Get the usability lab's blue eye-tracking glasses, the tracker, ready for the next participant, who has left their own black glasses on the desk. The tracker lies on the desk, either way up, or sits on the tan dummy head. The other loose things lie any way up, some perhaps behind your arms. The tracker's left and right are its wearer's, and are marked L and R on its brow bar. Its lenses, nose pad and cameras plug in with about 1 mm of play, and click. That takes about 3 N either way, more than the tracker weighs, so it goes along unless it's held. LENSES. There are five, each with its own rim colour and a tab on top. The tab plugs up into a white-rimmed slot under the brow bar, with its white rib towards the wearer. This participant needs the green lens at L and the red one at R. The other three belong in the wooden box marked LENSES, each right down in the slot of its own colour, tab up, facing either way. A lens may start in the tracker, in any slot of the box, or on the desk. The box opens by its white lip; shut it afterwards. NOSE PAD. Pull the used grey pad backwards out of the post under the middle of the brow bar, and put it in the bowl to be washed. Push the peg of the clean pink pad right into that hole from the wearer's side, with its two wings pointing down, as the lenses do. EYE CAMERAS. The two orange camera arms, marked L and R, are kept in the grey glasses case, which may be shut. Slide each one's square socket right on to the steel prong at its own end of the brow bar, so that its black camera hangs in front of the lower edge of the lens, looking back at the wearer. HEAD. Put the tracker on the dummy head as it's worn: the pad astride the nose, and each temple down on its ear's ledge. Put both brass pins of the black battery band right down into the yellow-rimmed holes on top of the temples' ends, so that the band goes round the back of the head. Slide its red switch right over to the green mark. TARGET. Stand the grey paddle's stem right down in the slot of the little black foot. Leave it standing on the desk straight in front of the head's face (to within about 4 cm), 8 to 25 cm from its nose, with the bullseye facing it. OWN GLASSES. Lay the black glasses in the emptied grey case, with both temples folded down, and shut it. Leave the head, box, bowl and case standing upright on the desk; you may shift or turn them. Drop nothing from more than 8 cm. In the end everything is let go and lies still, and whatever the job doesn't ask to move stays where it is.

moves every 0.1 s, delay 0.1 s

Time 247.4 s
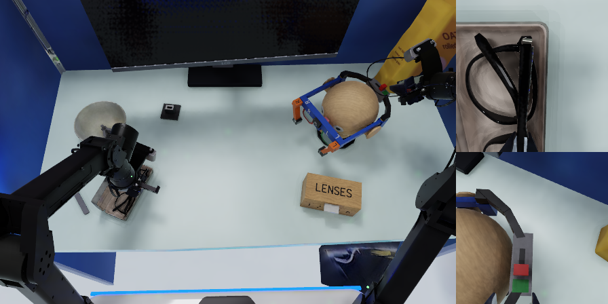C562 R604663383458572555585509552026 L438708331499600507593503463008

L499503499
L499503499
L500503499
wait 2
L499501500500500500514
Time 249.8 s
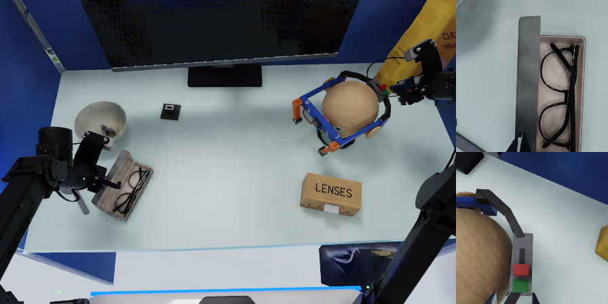C562 R604663383458572555585509552026 L422689332515591539594499466000

L492504506507503498500
L498499505504502499500
L502497504503502499500
L502498503
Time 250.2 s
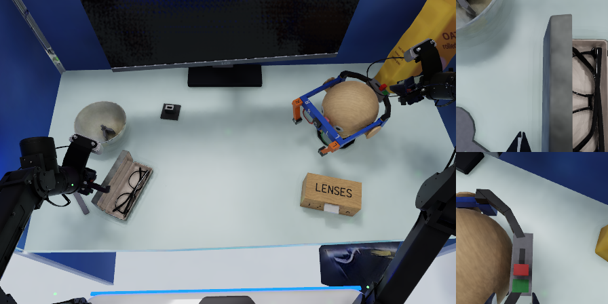C562 R604663383458572555585509552026 L417691334517587546594501465000

L503498502
L503498502
L502499501
hold
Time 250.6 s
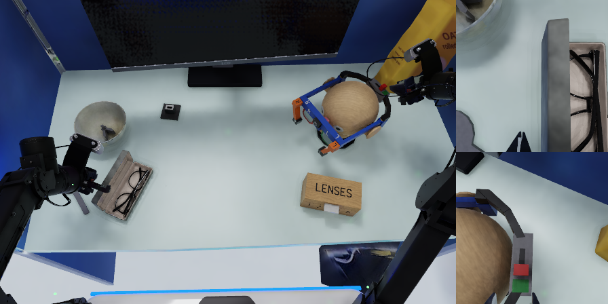C562 R604663383458572555585509552026 L418691334518586547593500464000

hold
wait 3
L502509505
L505519510
L512516507
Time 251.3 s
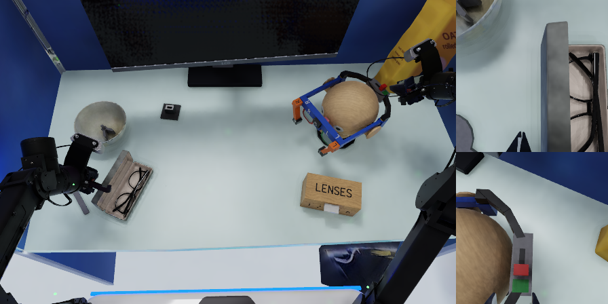C562 R604663383458572555585509552026 L419692335519586548593500463000

L516507502
L519499497
L521498492
L521502491
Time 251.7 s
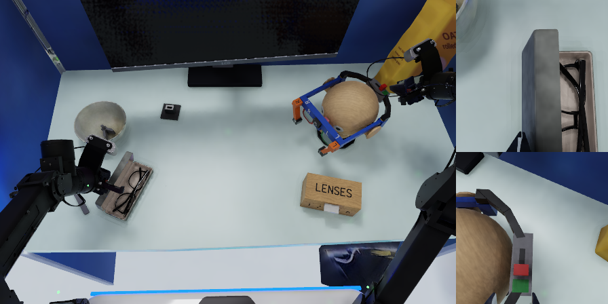C562 R604663383458572555585509552026 L426695336519586548592501462000

L520505491
L512505494
L508507496
L508508497
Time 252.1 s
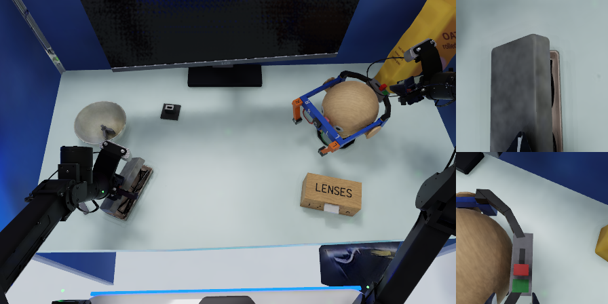C562 R604663383458572555585509552026 L433696333520586547592500462000

L509509496
L505506497
L502506499
L502506499
